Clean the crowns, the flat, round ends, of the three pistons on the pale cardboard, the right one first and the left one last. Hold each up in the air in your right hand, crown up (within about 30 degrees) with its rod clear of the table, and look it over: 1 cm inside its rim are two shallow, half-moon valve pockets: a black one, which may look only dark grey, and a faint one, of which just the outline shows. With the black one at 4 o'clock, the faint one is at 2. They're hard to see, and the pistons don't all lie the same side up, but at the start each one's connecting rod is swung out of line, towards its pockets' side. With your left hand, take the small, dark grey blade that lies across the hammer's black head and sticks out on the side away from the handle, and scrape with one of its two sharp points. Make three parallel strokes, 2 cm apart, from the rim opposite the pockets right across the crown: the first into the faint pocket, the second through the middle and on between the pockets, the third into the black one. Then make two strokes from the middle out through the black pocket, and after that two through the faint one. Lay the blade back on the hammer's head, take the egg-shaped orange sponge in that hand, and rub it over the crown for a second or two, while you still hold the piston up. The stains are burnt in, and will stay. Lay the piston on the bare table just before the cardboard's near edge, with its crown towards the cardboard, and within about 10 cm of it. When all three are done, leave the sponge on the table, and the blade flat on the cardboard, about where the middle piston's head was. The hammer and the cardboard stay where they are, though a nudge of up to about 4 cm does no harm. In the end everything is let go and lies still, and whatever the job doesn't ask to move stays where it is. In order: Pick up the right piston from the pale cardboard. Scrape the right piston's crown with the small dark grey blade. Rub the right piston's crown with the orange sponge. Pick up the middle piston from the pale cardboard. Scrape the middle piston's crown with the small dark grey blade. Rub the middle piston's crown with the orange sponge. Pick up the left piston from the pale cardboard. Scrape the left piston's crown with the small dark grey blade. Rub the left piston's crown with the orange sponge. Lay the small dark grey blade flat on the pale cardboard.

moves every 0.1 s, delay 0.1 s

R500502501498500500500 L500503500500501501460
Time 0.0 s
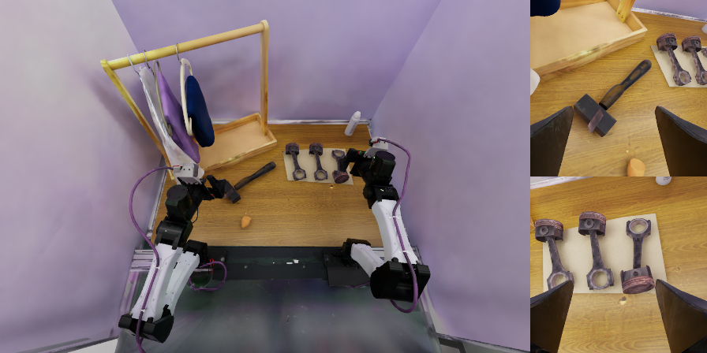C561 R588693373497540592599515497086 L452687350527522594593469481086

R501503501496499499500 L500506501499502502460
R502508503491498498500 L500515502498506505466
R502510505488496497500 L501522503497510508492
R503509508484494495500 L502531503496514511495
R503508509482493494500 L506533503496518512500
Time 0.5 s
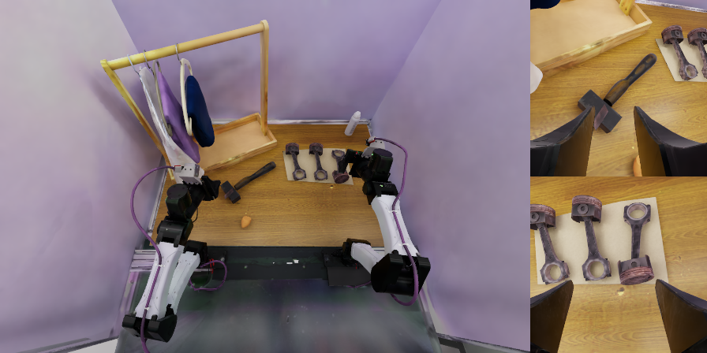C561 R589699373497550586599514496086 L451691351528527592594471480041

R502509508480491494500 L508533503497521513500
R501513506478490494500 L508531503499522514500
R501516504477490494500 L508529504500523514500
R501516503477490494500 L508528504501523514500
R501517502477490494500 L507528505501523514500
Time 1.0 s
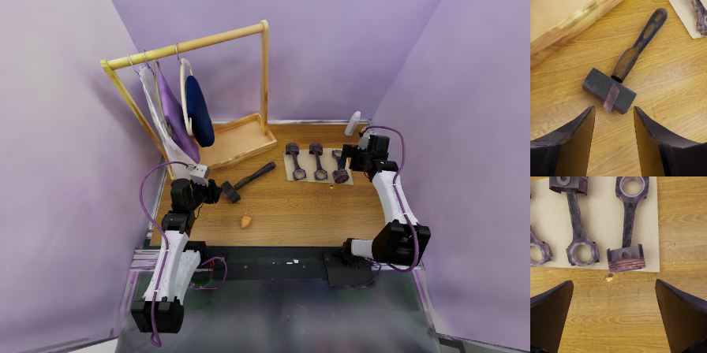C561 R591706378495572569600507500086 L452707352540542581592482464040

R503516502476490494500 L506529505501523513500
R503516501476491494500 L505529505501523513500
R502517501476490494500 L505528505502522513500
R500519498478491494500 L505526505503520511500
R498518496482492495500 L505524504504517509500
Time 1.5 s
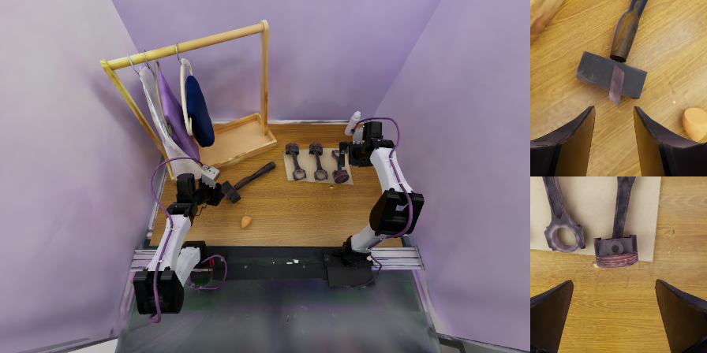C561 R593714381494589545600503506086 L453722353550556566583492445040

R497514495486493496500 L505519503504513506500
R497510496491494497500 L505513503505510503500
R497507499495495498500 L505508504505508501500
R496506501498495499500 L505505504505506500500
R495506502498496499500 L505504503505506499500
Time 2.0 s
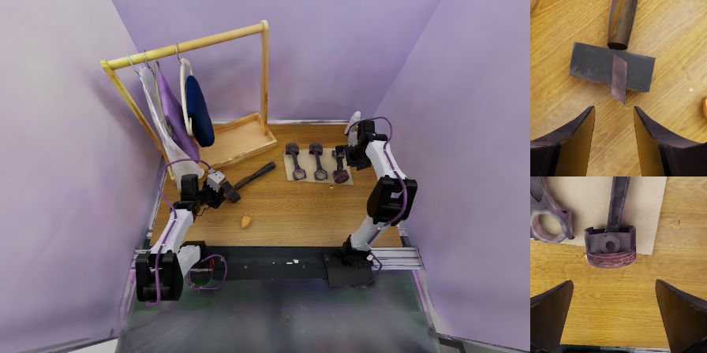C561 R594721380495595531599502510086 L453731353551561560577497437040

R495508502498496499500 L505504502504505499500
R495508502498496499500 L505502502504505499500
R495508502499496499500 L505501502503504499500
R495509501500496499500 L505501502503503498500
R494509501500496500500 L505502501503503498500
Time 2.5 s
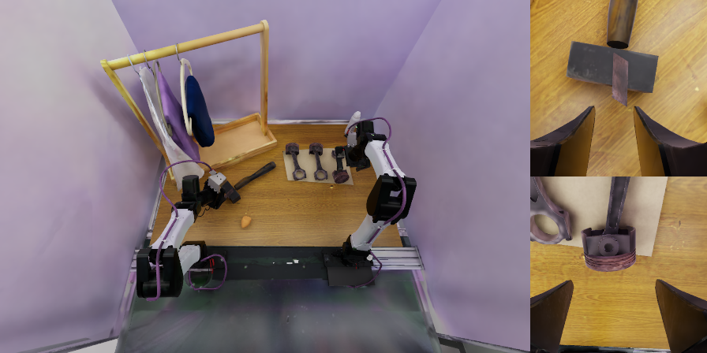C561 R594723380496595529599501511086 L453733354552561560576499435040

R494508500499497500500 L505501500503503498500
R494504501500497500500 L505499500503503498500
R494503502500497500500 L505497501503503498500
R494503501499497500500 L505496501502503498500
R494503500499497500500 L505497501502503498500
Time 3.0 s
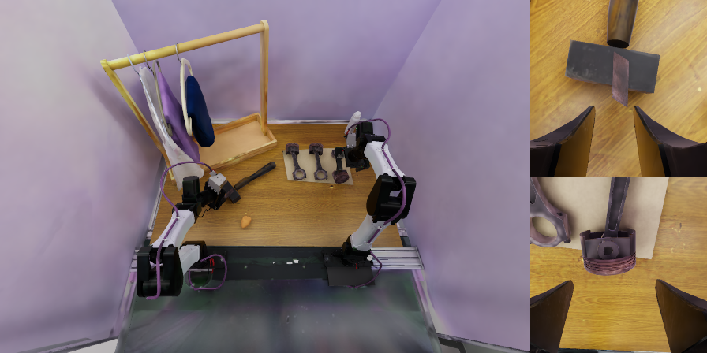C561 R594725380496595530599501511086 L453734354552560561576499435040

R495503500499497500500 L504497500502503498500
R497502500 L503498500501502499500
L502499499
hold
hold
